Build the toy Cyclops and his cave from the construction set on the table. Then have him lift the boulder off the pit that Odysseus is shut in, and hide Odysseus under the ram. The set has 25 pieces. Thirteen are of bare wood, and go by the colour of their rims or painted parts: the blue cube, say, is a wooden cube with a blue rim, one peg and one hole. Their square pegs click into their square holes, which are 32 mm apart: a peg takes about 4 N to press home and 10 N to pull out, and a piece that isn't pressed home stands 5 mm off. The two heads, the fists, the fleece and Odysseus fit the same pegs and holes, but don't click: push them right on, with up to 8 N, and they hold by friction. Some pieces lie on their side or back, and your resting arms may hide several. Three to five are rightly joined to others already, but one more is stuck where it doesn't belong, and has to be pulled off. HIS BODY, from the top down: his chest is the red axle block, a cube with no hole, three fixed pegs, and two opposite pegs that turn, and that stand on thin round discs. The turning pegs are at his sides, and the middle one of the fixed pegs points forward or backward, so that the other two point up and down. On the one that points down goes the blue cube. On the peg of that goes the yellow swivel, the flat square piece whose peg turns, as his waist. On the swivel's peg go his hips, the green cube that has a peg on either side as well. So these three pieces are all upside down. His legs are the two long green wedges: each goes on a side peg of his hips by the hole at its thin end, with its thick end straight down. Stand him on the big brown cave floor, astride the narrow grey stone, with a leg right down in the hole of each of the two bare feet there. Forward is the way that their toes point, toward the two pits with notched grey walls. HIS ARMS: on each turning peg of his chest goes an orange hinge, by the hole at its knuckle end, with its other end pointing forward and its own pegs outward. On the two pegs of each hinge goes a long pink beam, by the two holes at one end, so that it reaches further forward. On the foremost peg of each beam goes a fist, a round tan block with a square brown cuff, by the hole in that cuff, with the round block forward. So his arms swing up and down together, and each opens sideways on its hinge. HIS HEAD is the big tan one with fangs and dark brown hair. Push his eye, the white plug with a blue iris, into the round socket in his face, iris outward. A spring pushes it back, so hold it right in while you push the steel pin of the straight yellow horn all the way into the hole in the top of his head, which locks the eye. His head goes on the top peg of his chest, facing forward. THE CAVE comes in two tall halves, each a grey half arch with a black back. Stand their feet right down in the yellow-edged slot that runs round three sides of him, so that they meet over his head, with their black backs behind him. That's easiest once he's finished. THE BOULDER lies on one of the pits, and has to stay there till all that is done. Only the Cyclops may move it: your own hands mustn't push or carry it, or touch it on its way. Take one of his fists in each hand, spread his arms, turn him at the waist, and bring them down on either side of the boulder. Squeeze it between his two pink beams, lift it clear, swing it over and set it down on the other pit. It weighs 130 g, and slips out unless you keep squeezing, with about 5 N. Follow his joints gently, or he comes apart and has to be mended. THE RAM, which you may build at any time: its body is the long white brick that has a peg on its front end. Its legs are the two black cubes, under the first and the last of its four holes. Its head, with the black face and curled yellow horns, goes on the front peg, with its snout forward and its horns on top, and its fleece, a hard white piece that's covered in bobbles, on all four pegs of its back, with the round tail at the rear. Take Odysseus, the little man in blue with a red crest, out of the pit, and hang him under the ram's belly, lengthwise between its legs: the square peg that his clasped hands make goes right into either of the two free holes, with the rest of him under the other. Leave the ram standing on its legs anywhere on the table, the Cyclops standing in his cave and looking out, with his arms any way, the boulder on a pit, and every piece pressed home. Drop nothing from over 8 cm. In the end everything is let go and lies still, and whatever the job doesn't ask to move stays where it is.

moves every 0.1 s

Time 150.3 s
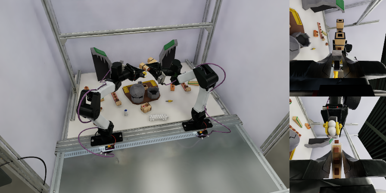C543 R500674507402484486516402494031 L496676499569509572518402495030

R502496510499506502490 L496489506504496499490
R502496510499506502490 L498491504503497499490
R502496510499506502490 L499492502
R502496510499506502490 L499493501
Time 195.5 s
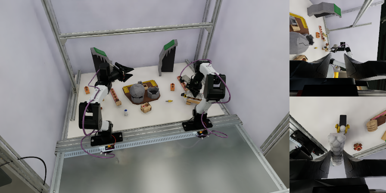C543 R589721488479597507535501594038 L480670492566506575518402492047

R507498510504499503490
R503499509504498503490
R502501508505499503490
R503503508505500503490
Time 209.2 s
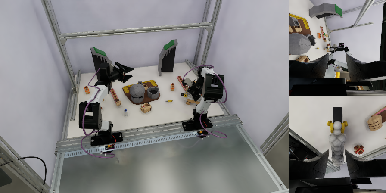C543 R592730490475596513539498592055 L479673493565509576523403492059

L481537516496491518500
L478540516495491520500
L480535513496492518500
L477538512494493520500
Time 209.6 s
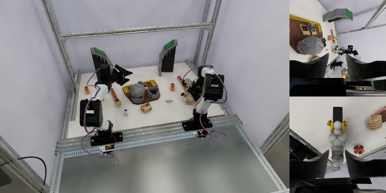C543 R593730490475596513538498592055 L475682496558521579536407498059

L475538510495494523500
L478530508495495519500
L476533505495496521500
L475535503494497523500
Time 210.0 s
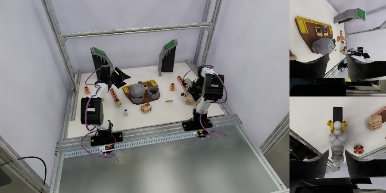C543 R593730490475596513538498592055 L469693498549536579554416505059

L478528502495497519500
L475531500493498521500
L473533497492499523500
L477526497493499519500
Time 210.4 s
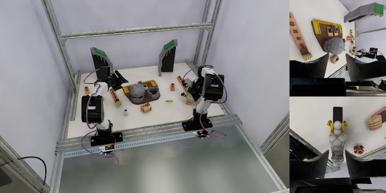C543 R593730490475596513538498592055 L464701497542547578567426509059

L475529494492501520500
L472531491491502522500
L468534487489503525500
L466536484487505527500
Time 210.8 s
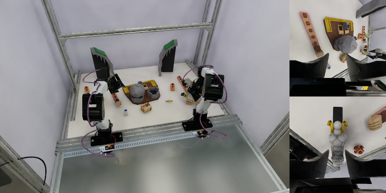C543 R593730490475596513538498592055 L456711495532562572581443513059

L466535479485507527500
L465533477484508526500
L465531473483509525500
L466529471483510525500
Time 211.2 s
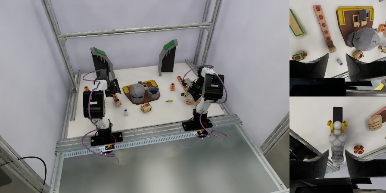C543 R593730490475596513538498592055 L448720489520577560593465513059

L467526468482512524500
L468523467482513523500
L468519465481514521500
L468517464480515520500
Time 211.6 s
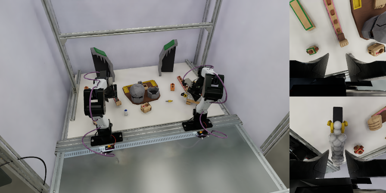C543 R593730490475596513538498592055 L440727481510588546599486505059

L469514463479516519500
L470512462478517518500
L472509460477517516500
L473506459477518515500
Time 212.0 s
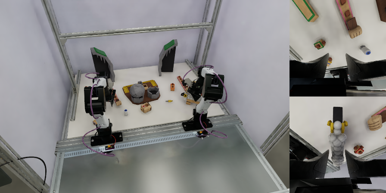C543 R593730490475596513538498592055 L433731474502595531600500492059

L474503459476518513500
L474501459476519512500
L475498459475519511500
L476496458474520510500
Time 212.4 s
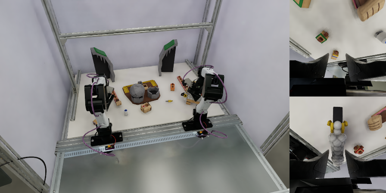C543 R593730490475596513538498592055 L427732466495599514596509475059

L478494459474520508500
L479492460474519507500
L484493467479514505500
L486494469480513504500
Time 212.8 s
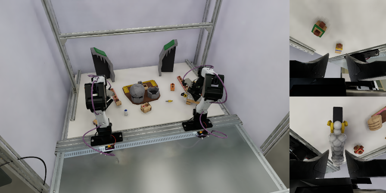C543 R593730490475596513538498592055 L422732459489599498590509457059

L487495472482512502500
L488496473482511502500
L490498475484508501500
L493501477486506501500
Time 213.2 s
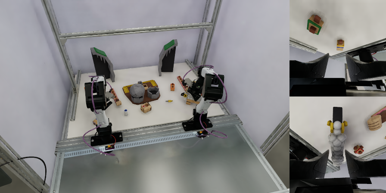C543 R593730490475596513538498592055 L419732455486598490584507446059

L494503478488504500500
L495505477488504500500
L496507476488503500500
L497507479489503500500
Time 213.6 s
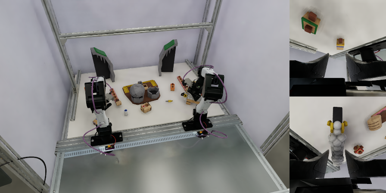C543 R593730490475596513538498592055 L418733453485598486582505443059

L497505482490502500500
L498502485492501500500
L498501485492500500500
L499500485492500500500
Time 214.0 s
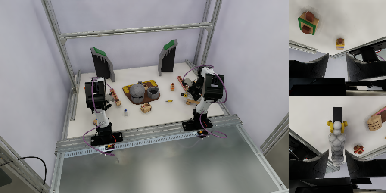C543 R593730490475596513538498592055 L417734453484598485581504441059

L499500484492499500500
L499500484492499500500
L499500485492499500500
L499500485492499500500
L499500485492499500500
L499500485493499500500
L499500485493499500500
L500500485493500500500
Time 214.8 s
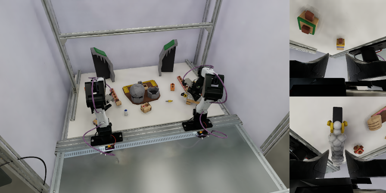C543 R593730490475596513538498592055 L417734453484598485581504442059

L500500485493500499500
L500500486493500499500
L500500486493500499500
L501500486493500499500
L501500486493500499500
L500506485493499499500
L500512484493499499500
L499517483494499499500
